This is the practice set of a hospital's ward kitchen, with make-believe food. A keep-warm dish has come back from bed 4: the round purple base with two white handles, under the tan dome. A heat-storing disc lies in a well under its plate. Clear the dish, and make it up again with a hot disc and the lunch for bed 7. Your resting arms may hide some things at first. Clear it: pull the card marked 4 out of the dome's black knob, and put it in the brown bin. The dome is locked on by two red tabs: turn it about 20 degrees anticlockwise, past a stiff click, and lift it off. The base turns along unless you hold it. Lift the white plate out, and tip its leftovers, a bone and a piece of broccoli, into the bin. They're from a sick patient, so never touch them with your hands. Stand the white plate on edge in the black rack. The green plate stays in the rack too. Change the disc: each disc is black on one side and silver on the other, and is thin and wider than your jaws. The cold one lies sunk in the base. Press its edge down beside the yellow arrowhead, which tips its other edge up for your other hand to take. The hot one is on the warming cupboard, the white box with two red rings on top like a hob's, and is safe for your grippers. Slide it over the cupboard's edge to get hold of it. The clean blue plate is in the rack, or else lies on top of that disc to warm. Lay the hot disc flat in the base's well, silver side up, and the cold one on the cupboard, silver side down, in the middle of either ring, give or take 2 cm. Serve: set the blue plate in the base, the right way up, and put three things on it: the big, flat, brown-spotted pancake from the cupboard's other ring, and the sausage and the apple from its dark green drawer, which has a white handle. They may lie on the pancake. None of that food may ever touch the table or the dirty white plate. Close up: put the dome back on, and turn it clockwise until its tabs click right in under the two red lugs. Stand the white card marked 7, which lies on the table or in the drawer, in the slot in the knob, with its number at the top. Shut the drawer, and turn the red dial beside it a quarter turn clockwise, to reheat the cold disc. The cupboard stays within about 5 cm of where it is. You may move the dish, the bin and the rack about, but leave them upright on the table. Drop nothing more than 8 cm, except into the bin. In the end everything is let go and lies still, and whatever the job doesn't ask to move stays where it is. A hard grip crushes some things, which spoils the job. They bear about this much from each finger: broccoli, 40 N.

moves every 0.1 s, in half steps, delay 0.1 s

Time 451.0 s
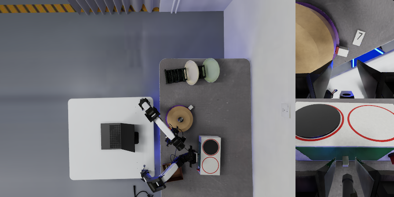C589 R596984142577564500500500400039 L541973185493600506452502412050

R462492444499502484500 L489536476505520512500
R479488441501500484500 L493534476505520512500
R485490435501500484500 L495534474507520512500
R487492435499498484500 L495536476509518514500
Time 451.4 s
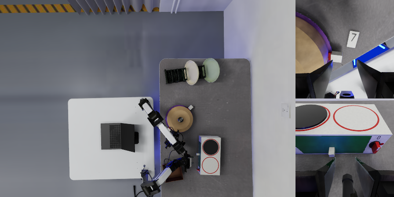C589 R588984129583556498498500400039 L540981178486598511441501419050

R492494458499496488500 L493526486507514512500
R501496468501496488500 L497520488506512510500
R505500470500496490500 L499518488506510510500
R505500470500498490500 L499518488508510510500
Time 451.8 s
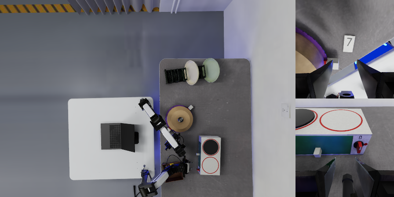C589 R588984120586551498498500400039 L541986174481597515436500424050

R505498478500496490500 L496514492508510508500
R505500484500496492500 L494512494506508508500
R505500488500496494500 L496510496506508506500
R503500488 L496510498506506506500
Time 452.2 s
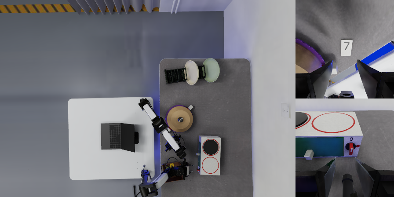C589 R589984115589546498498500400039 L541988172479596518433499426050

R501500488500498496500 L496508498506506506500
R500502490500498494500 L496508500504506506500
R502502490500498494500 L494508500504506506500
R500500496 L494506500504504506500
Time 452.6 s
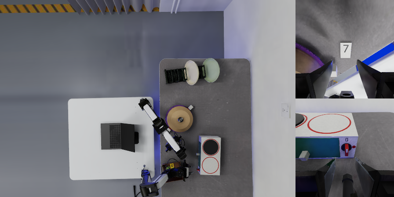C589 R589984112590544498498500400039 L542989171478596519431499428050

L494504502504504504500
R498500504 L492502504504502504500
R498500504 L492502504
R498500504 L494502506
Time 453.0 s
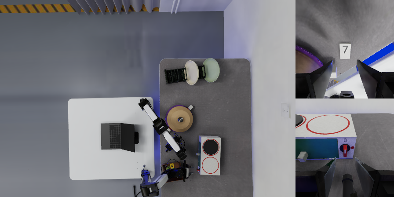C589 R589984112590543498498500400039 L542989170478595520431499428050

L494502506
L494502504
L496502502
hold
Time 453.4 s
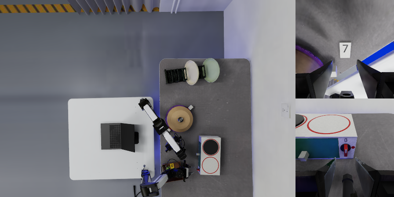C589 R589984112590543499499500400039 L541990171476595521430499428050

hold
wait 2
R518506497 L500508500
R536512496 L500514500
R542512496 L502520496502500500500
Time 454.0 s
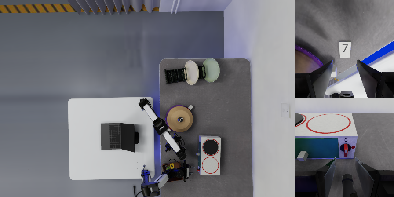C589 R592986112590544499499500400039 L540991171476594522430499428050

R538506500 L502520496
R532506499 L502520496
R528506499 L504518496500500500500
R518502501500498498474 L504518496
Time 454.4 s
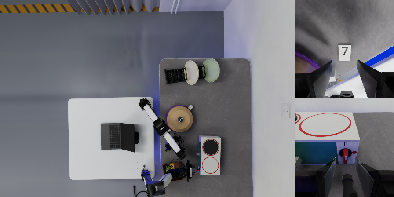C589 R598988111590544499499500400039 L540995171475594523430499429050

R508498500500498498474 L502516498
R504496500500500500486 L504514498
R504498500 L504516496500500500500
L504516496
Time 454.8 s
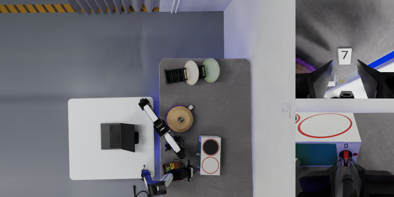C589 R599988112590543500500500400014 L540997171475594524430499429050

L502516498
R502502498536518500500 L502512498
R500502498574534499500 L504510498
R500500498596544498500 L504510498
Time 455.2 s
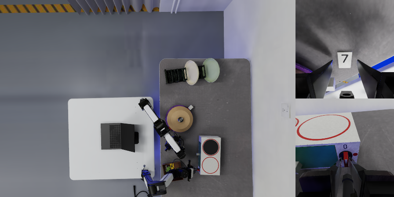C589 R599988112590543500494513401014 L540999171474594524430499429050

R500498500602548498500 L504510498
R500500500604548499500 L504510498
R500500500604548499500 L502510498
R500500500604548499500 L502506500
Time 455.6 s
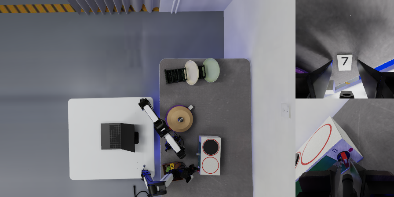C589 R599988112591542499468567433015 L540999171474594524430499429050

R500500500604546499500 L502504498
R500500500604546499500 L504504498500500500460
R500500500604548499500 L504504498500500500460
R500500500568532499500 L502502498500500500464
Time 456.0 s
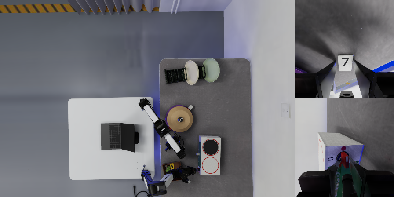C589 R599988112591542499458591498015 L541999171474594525430499429032

R500500500530514499500 L500502498500500500471
R500502498510506500500 L500502498500500500471
L500502498500500500471
hold
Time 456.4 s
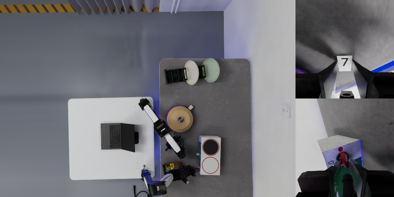C589 R599988112591542499459589519016 L541999171474593525430499429030

hold
hold
R500500498500502500507
R500500498500500500514 L500472500496500498490
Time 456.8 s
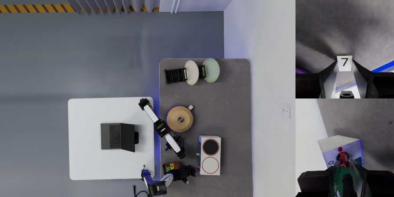C589 R599988112591542499459589521017 L541999171474593525430499429030

R500500498500500500512 L500442498492500494490
R500500500498498500507 L500446500492500494490
L500448504494500496490
L500450506496498496490
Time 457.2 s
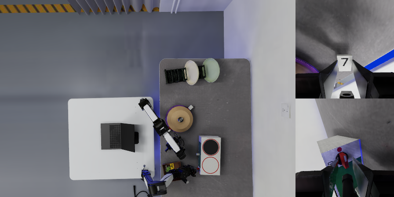C589 R599988112591542499459588522028 L541995170477595520430498429030

L503444512489500487490
L507444518481502481490
R494496500 L515444521475504475490
R490494502 L521444523471504469490
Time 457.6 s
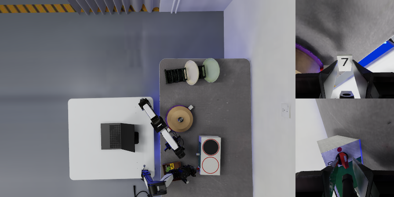C589 R599988112591542499459589521028 L540987172483598512429496430030

R486496501 L527442525469504467490
R484500501 L527442525469504467490
R484496501 L527444527469504467490
R486494501 L529444529470502465490
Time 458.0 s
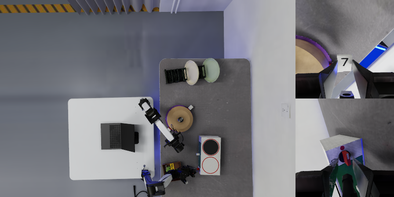C589 R597986112591541499461589522028 L543978177501600493427496432030

R488490499 L529444531470502465490
R490490500 L531444533470500465490
R490488500 L530444535470500465490
R492486500 L528444535469500467490
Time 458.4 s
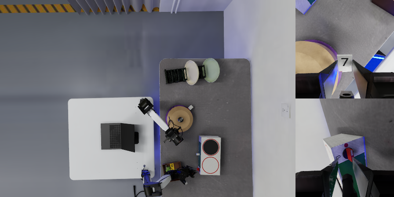C589 R596982112591541500460589521028 L547969184521595475426498433030

R496482500 L528446537469500467490
R496480500 L526448539468500465490
R496480500 L526450543468500465490
R496480500 L528450543468500465490
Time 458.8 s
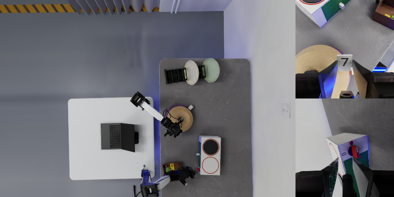C589 R595977112591541500460589521028 L551961193540581456427499432030

R492482500 L526456545470498465490
R488482501 L524458547470498465490
R484482501 L522464551468498465490
R482482499 L520468553468498463490
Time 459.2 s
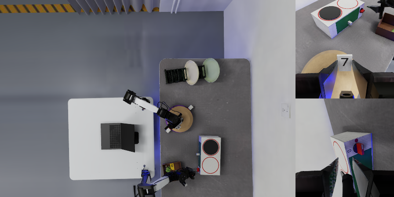C589 R594973112591541500460589521028 L555957202553565446429499430029

R488492499 L513472531479500473490
R490494500 L509476524483500475490
R488492499 L507484532483498475490
R486488499 L506488536483498477490
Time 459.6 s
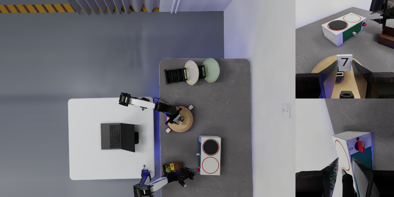C589 R592970112591541500460589521028 L557956211563547438431499428029

R486490499 L507490522489500479490
R484492499 L506496510493500484490
R486494499 L504496506495500488490
R488498499 L504494506496500490490
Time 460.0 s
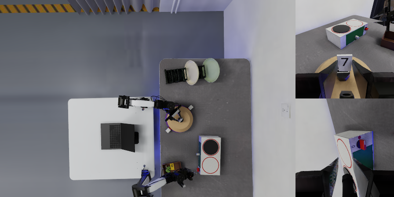C589 R590967112591541500460589521028 L558958214566539436431500428029

R488500499 L504494502496500492490
R486498499 L504498500498498494490
R484496499 L506498500498498494490
R484498499 L506498500500498494490
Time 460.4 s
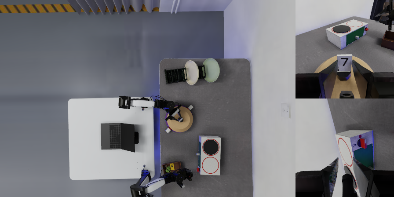C589 R588965112592540500461590521028 L559960214567538435431499428029

R490504500 L506494500500498494490
R494508500 L504488502500498494490
R496508500 L504488504500496494490
R496506500 L502488504500496494490
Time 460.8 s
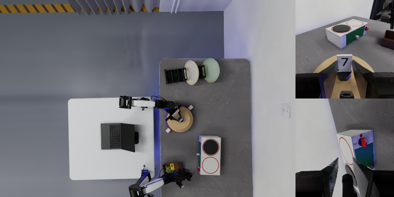C589 R587964112592540500461590521028 L559961214567537435430500428029

R496506498 L502486504500498494490
R496506500 L504486504
R498504500 L502490502
L500492502
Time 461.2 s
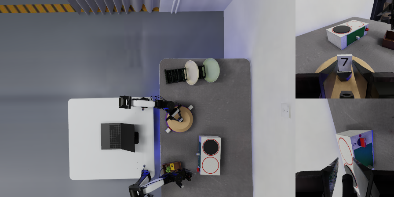C589 R586964112591541499460589521028 L559960214567536436431501428029

L500496502
hold
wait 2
L500506500
L502512500500498500490
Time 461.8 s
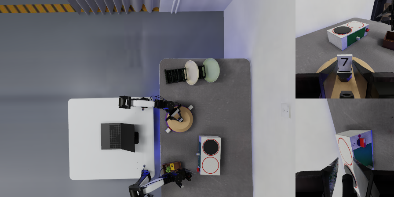C589 R586965112591541499460589521028 L559960214568535436431502428029

L502514500
L502514502
L502514500
L504512500
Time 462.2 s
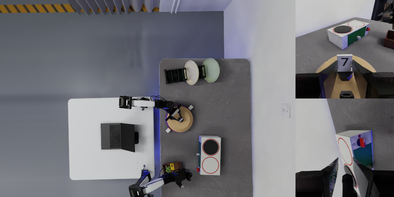C589 R586965112591541499460589521028 L560962214569535436431502427029

L504514498
L504514498
L504512498
L502512502
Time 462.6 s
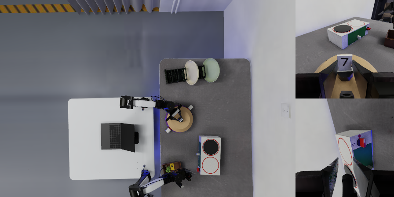C589 R586965112591541499460589521028 L560964214568535436431502427029

L500516504500500502490
L500512502
L500504500
hold
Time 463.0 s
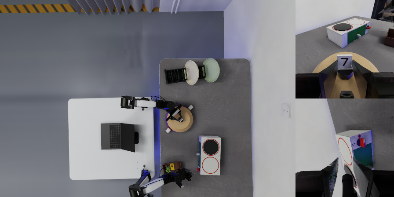C589 R586965112591541499460589521028 L560965214568536436431501427029

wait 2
L500502500500500500519
L500502500500500500519
L498502500500500500515
L498502500
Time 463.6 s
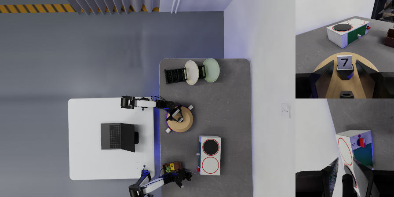C589 R586965112591541499460589521028 L560965214568536436431501428047

hold
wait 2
L485490513
L473480527
L465474530
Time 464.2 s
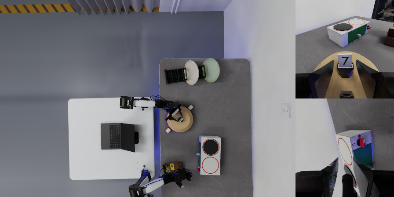C589 R586965112591541499460589521028 L558963216569535437432502427047

L461476528
L473488515
L488498503
hold
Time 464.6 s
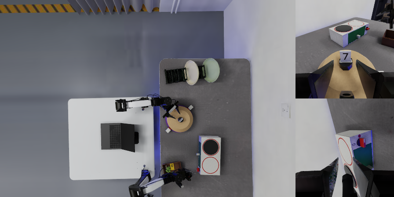C589 R586965112591541499460589521028 L554960220568536436432501427047

hold
hold
hold
hold
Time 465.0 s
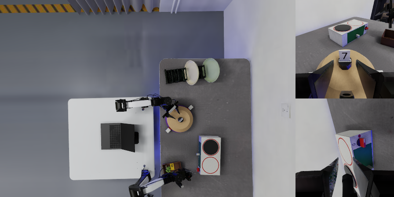C589 R586965112591541499460589521028 L553960220568536436431501427047

hold
hold
hold
hold
